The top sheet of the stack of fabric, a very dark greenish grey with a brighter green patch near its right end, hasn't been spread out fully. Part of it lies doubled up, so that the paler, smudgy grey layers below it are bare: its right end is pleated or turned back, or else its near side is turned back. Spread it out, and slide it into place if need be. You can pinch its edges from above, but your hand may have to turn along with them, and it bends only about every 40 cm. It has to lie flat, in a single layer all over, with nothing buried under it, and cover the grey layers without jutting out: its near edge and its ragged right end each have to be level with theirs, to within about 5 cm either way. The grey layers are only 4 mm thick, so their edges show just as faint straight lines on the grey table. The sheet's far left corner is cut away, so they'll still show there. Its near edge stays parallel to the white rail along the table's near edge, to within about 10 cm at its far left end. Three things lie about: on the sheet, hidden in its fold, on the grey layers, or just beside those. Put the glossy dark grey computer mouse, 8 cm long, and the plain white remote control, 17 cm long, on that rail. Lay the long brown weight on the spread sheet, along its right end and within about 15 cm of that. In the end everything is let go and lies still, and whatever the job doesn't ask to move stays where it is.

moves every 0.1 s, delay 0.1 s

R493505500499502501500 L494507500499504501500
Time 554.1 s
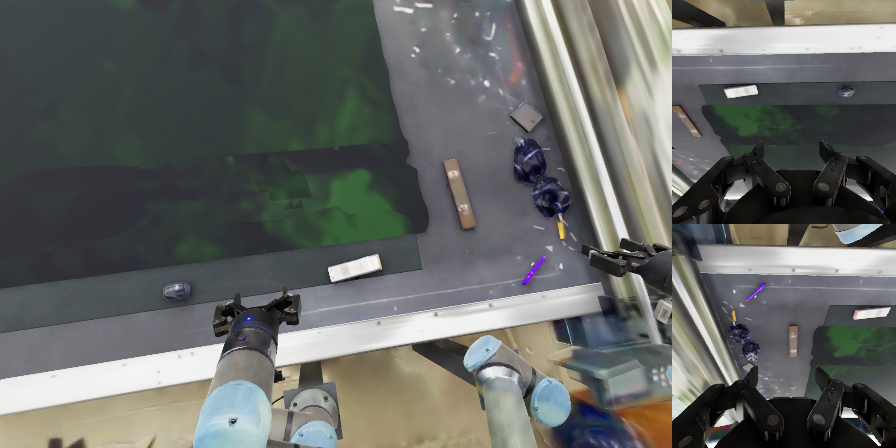C578 R656661271496587548401502488087 L475666248495589546401501487087

R486510499498505501500 L487513500498508502500
R474519498497509502500 L475526500496515503500
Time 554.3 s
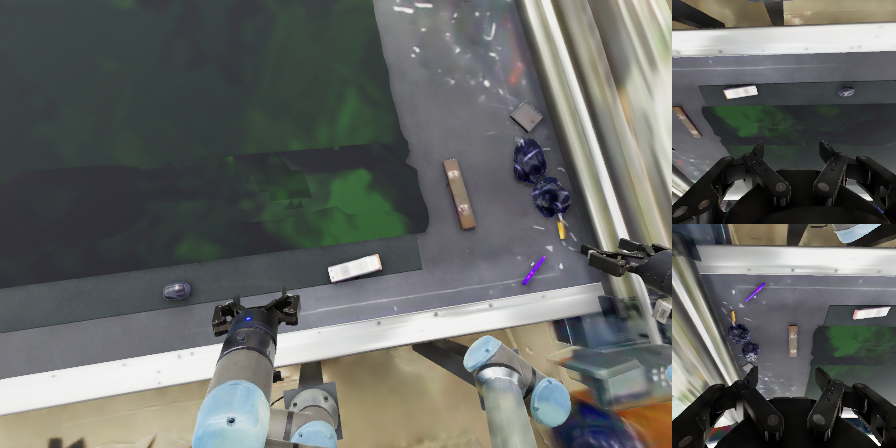C578 R654662271496588548401501489087 L474667248495589545401500490087

R467525497496512502500 L468533500495519504500
R454534497495516504500 L457545500493525505500
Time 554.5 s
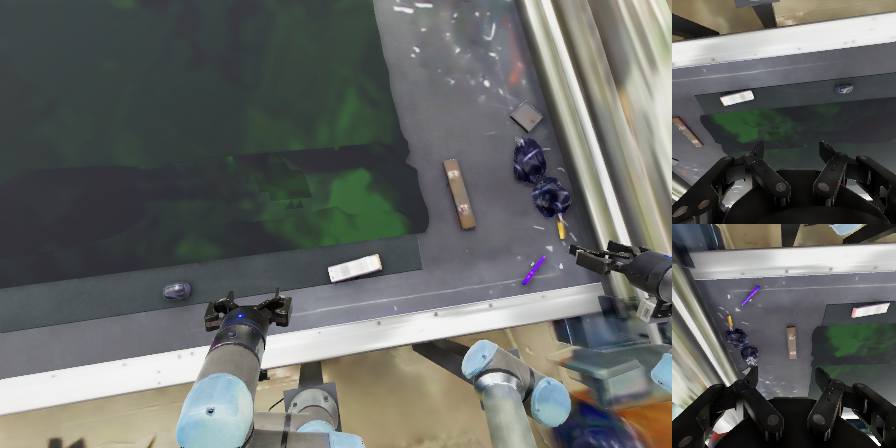C578 R649666271498589546400500495087 L470672248498590543400498500087

R448538497494519504500 L452551500492529506500
R442543496494520505500 L447556500492532506500
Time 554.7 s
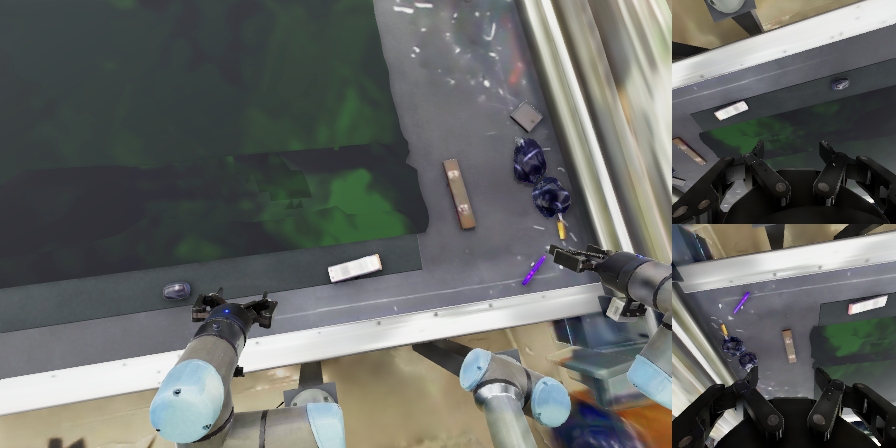C578 R641672271500590544400498505087 L462680248501592539401495516087

R442543496493520504500 L447556499492532507500
R440544495493521505500 L446556499492532507500
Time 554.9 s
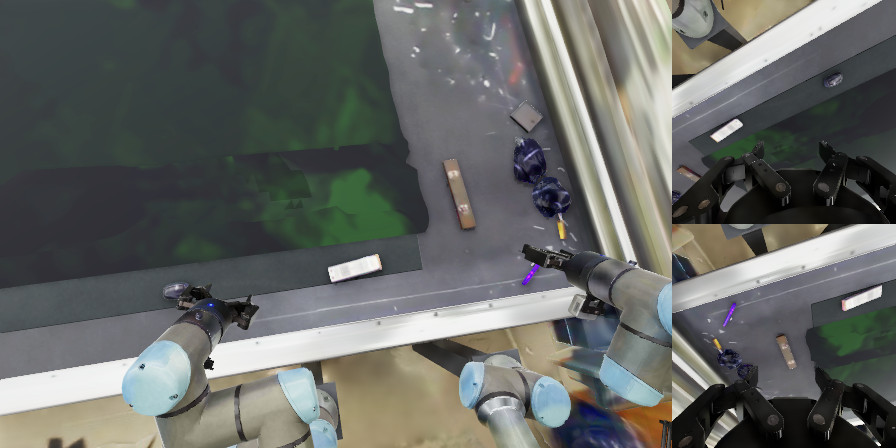C578 R631679270503592540402495518087 L452690248505594534407492536087

R440543496493521504500 L446556499491532507500
R440544495494521505500 L445555500492532506500
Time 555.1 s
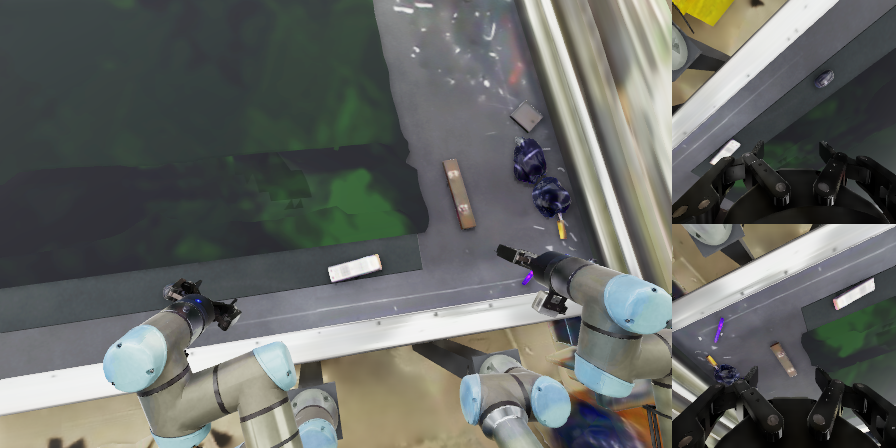C578 R620687269505594535405493531087 L442700248507596528417490554087

R441544496493520504500 L445555500492532507500
R441544496493521505500 L445556500492532507500
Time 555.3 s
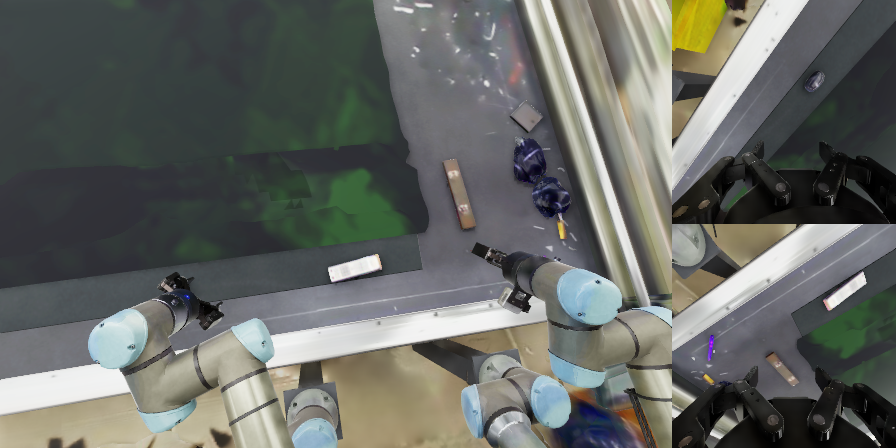C578 R609695269506595530410492544087 L433710248508597521430490571087

R440543496493521504500 L445556500492532507500
R440542496494521505500 L446555500492532507500
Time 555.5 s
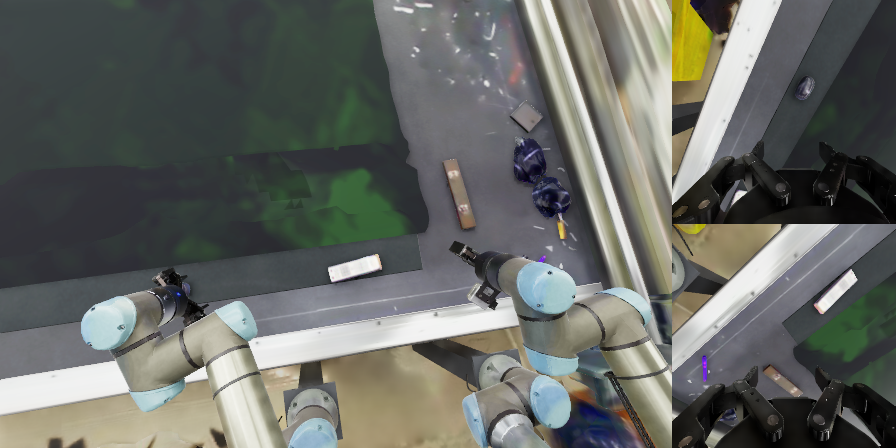C578 R598703268507597525417492556087 L423721248507599515446491584087

R440542496494521505500 L446554500492531507500
R440543496494521505500 L453547500492527506500
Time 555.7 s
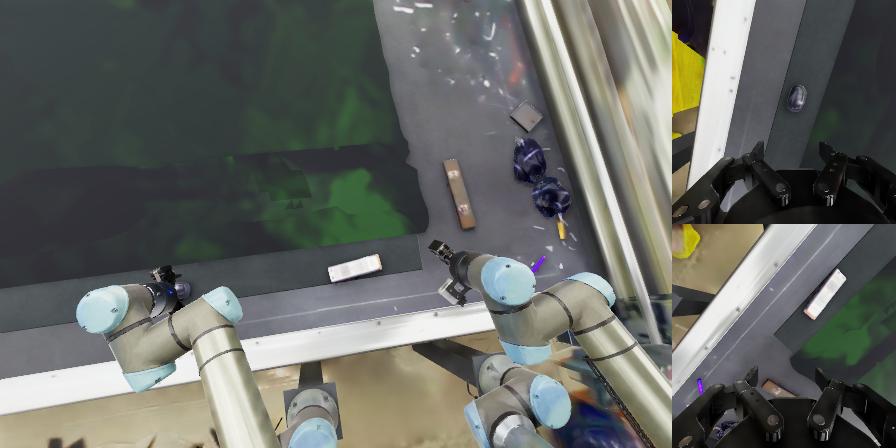C578 R587711267507598520426492566087 L413731248505600508464494593087

R439543496493521505500 L459541500493523505500
R439543496493521505500 L471529500496515503500
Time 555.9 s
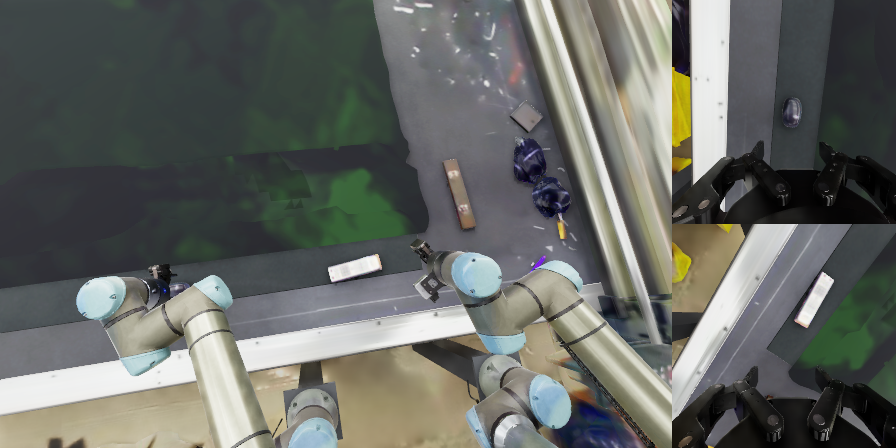C578 R576719267507599515436492576087 L404739248502600503481498598087

R439543496493521505500 L478522500498509502500
R440543496493520504500 L489510500
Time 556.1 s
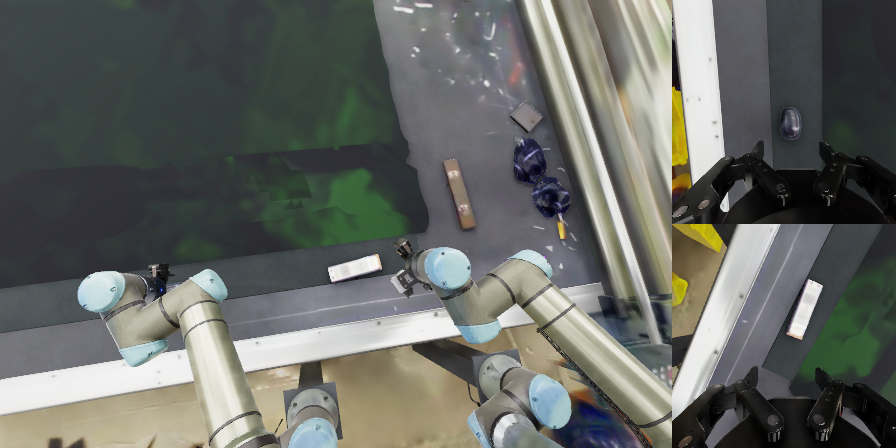C578 R565727266505599510447494584087 L399745248500600500490500600087

R442541496494519504500 L495504500
R450535497495517504500
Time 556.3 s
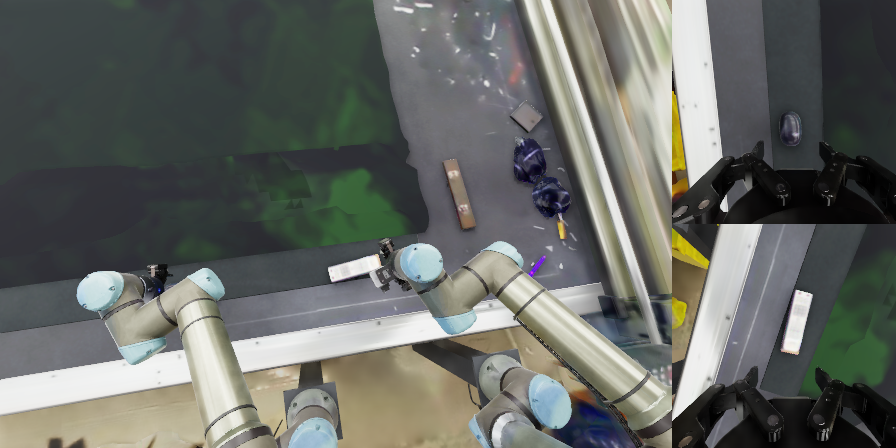C578 R555735266504600505458497591087 L398746248500600500492500600087

R457531497495515504500
R469522498497509502500
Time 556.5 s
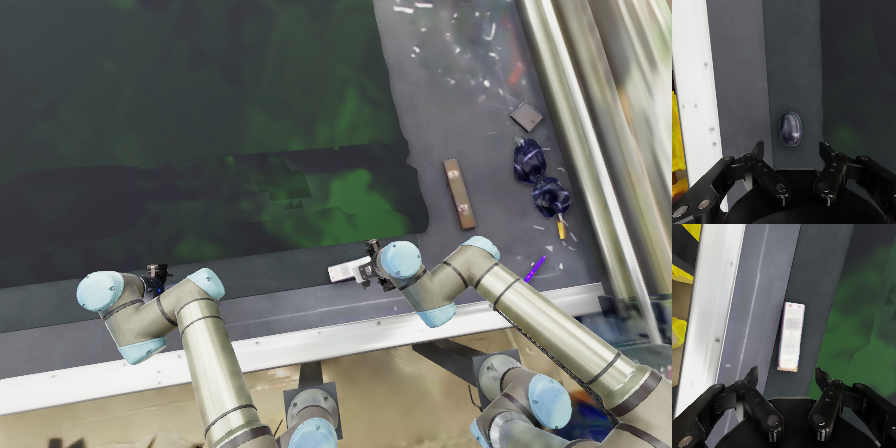C578 R547740265502600503466498594087 L398746248500600500492500600087

R476517498498505501500
R488508499
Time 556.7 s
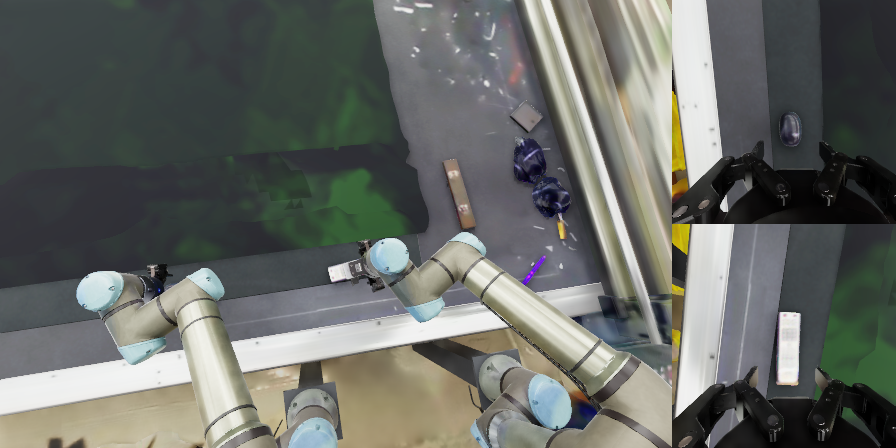C578 R540745265500600500473500596087 L397746248500600500492500600087

R495503500
hold
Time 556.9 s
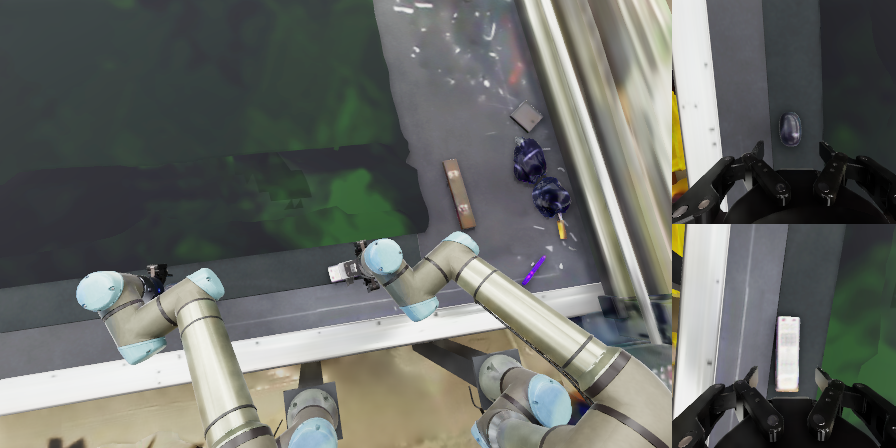C578 R538746265500600499474501597087 L397746248500600500492500600087

hold
R497506501 L496506501500499500500
R494512502 L493511501500498500500
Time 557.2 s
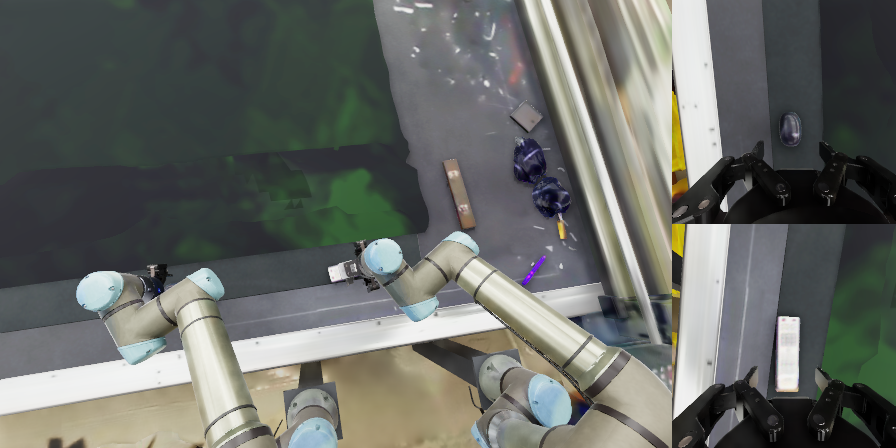C578 R538747265500600499474501597087 L397746248500600500492500600087

R492525503500501500494 L491524501500496500492
R492533502500502500494 L492531501500496500492
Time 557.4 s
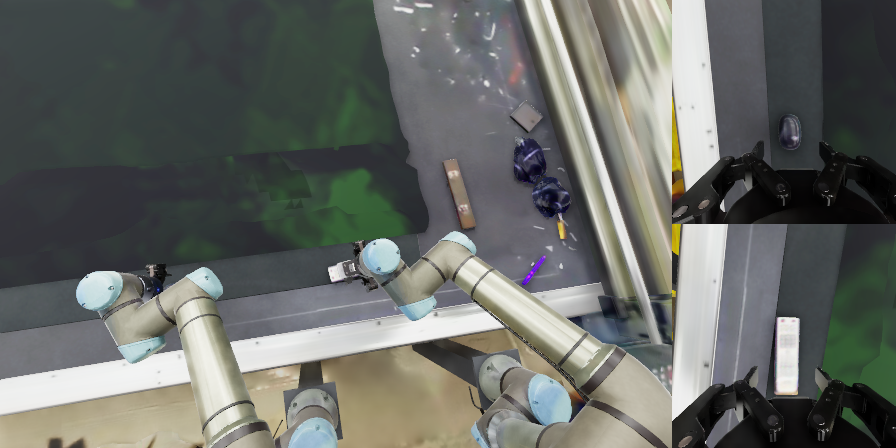C578 R537749265500600499474501597087 L396749249500600500490500600087

R495538501500502500491 L496537500500497500488
R498537500 L499536500
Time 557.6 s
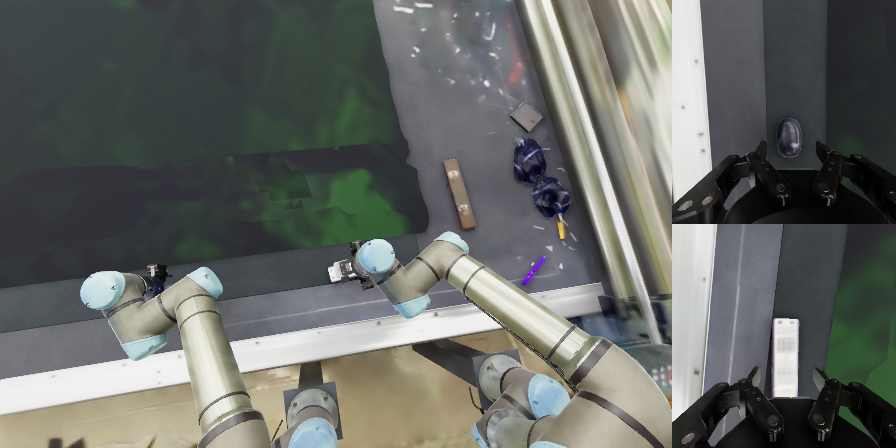C578 R536755266500600500476500597082 L394754249499600500488500599079

R500529500 L501529499500499499494
R500522499 L501521500
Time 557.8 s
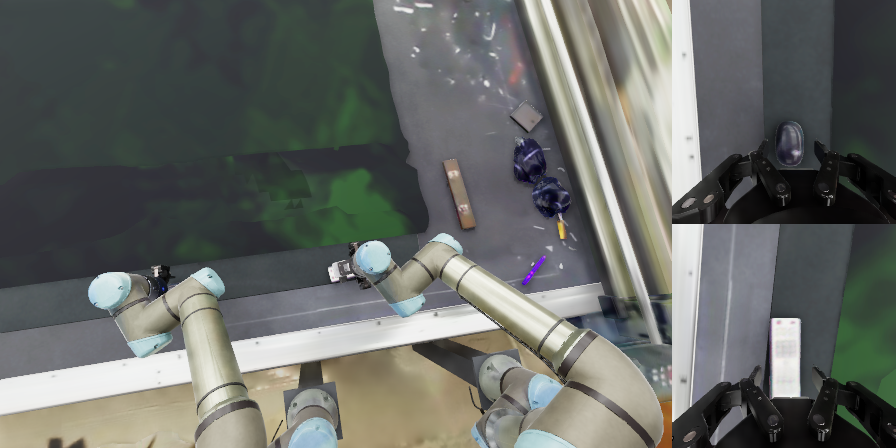C578 R536761266500600500476500597079 L394761249499600500487499599075

R500511499500500500460 L501511499500499499460
R500506499500500500460 L501506499500500500460
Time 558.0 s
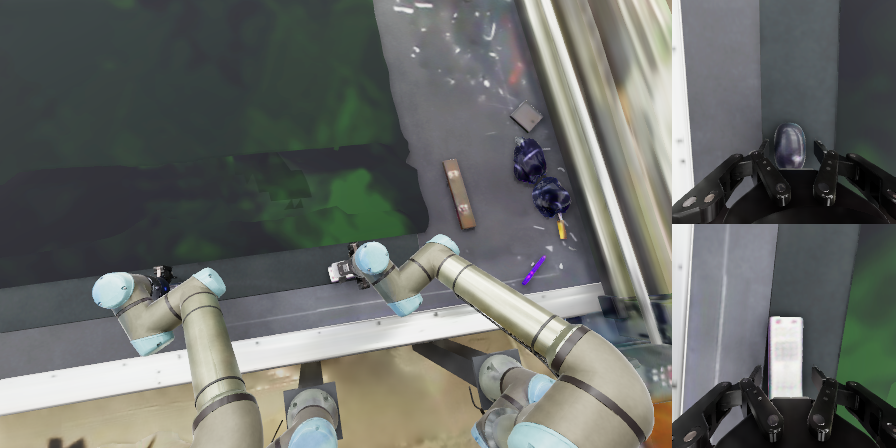C578 R536765266500600500476500597078 L394764249500600501487499599072

R500502500500500500460 L501503499500500500460
R500502500500500500460 L501502499500500500460
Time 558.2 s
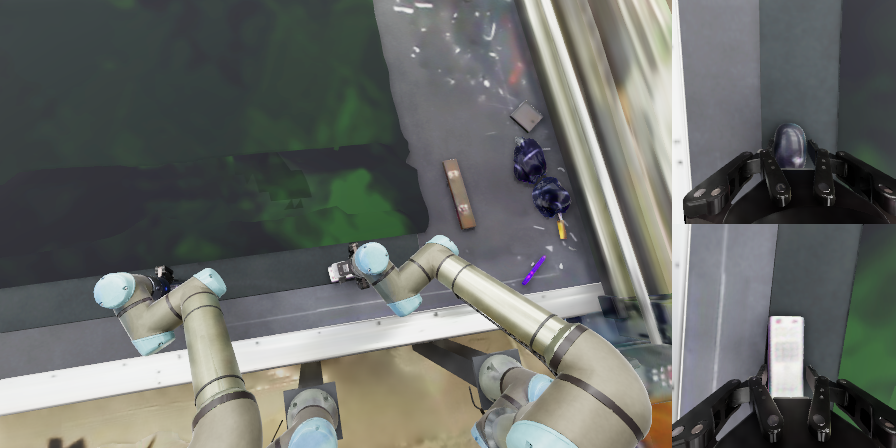C578 R536765266500600500476500597059 L394764249500600501486499599052

R500501500500500500460 L501502499499500500460
R500501500500500500460 L501502499499500500460
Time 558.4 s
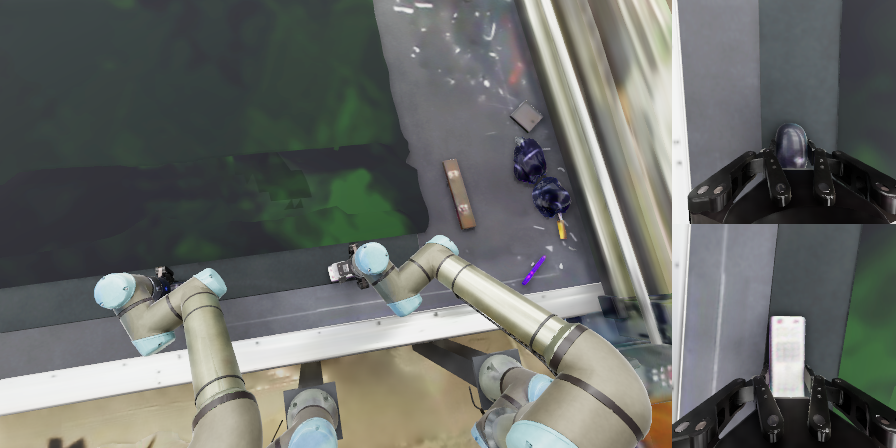C578 R535765266500600500476500597055 L394764249500600501487499599048

R500501499500500500460 L501502499499500500460
L501502499
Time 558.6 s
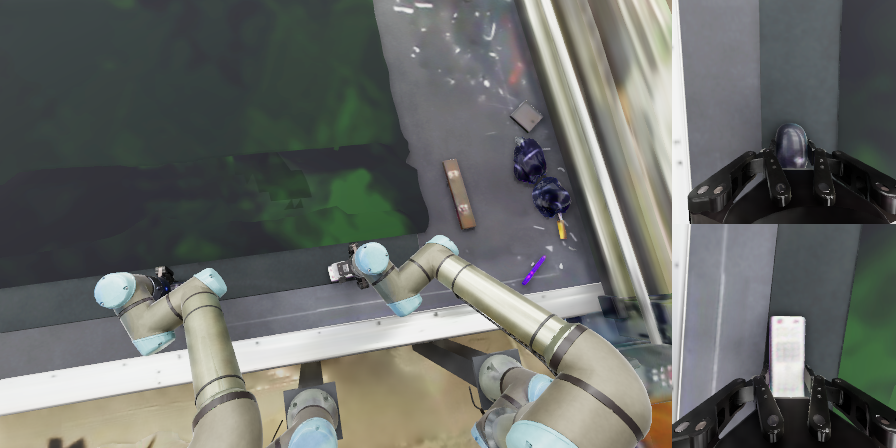C578 R535765266500600500476500597055 L394764249499600501487499599048

L501502499
L501502499
R500493499 L501494499
R500485499 L501486499
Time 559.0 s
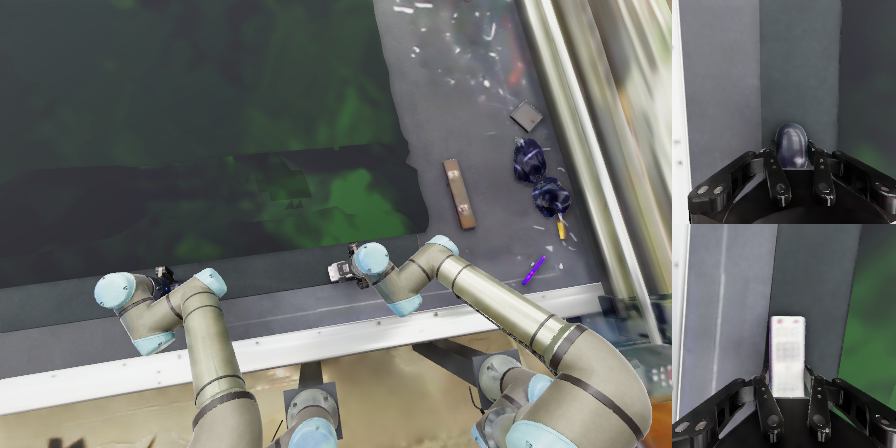C578 R535765266500600500476500597055 L394764249499600500486500599048

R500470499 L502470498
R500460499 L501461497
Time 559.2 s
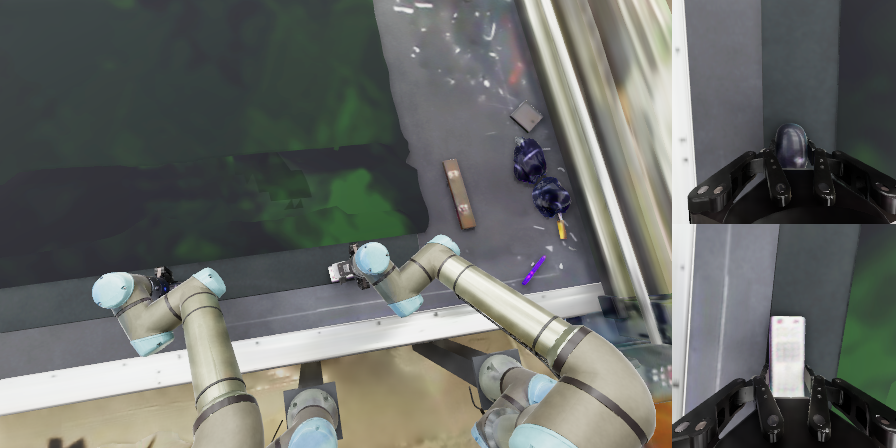C578 R536763265500600499476500597055 L394761249500600500486500599047

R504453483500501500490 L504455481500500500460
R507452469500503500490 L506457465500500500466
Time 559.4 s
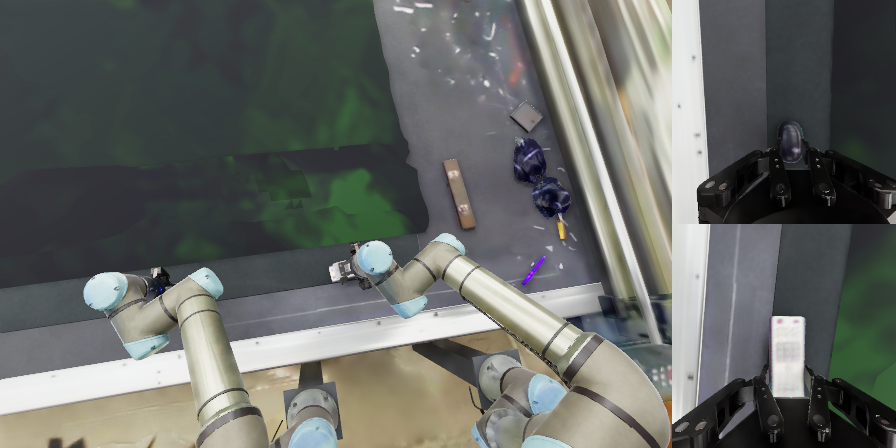C578 R536755265500600500476500597055 L394754248500600500486500599028

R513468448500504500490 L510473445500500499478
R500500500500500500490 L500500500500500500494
